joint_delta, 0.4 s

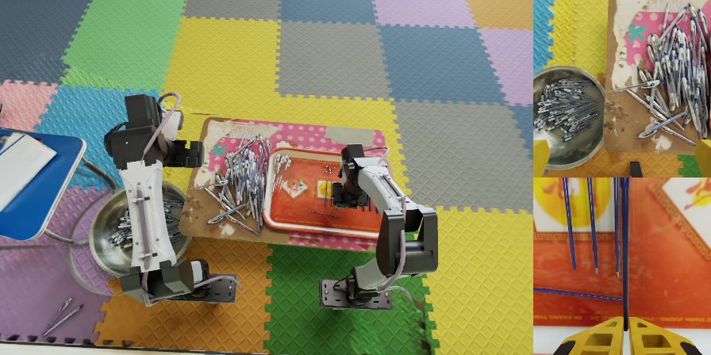R joints 6 90 57 -57 0 9, 261 -200 69, 2 1 -100, -5 -100 -1, 2. L joints 13 76 98 -84 7 12, 273 274 317, 48 -1 -88, -1 -100 1, 94. Camera -132 35 984, 46 1 -89, 4 -100 1

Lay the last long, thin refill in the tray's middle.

R590588545526498602498
